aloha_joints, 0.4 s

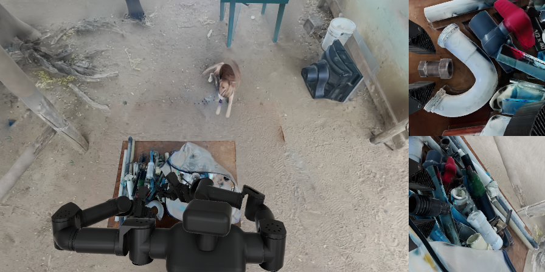R joints -43 -5 81 -86 -71 30 -25, 335 282 77, 28 72 -64, 78 -55 -29, 42. L joints -33 90 -78 -127 116 31 41, 179 337 35, 2 -5 -100, 0 -100 5, 41. Camera -86 -3 1465, 50 3 -87, 4 -100 -1
[-0.571, 1.577, -1.354, -2.209, 2.021, 0.539, 0.708, 0.39, -0.757, -0.093, 1.422, -1.505, -1.231, 0.523, -0.430, 0.40]

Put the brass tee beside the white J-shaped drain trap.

[-0.565, 1.577, -1.361, -2.210, 2.010, 0.529, 0.704, 0.35, -0.771, -0.094, 1.443, -1.502, -1.249, 0.505, -0.434, 0.41]
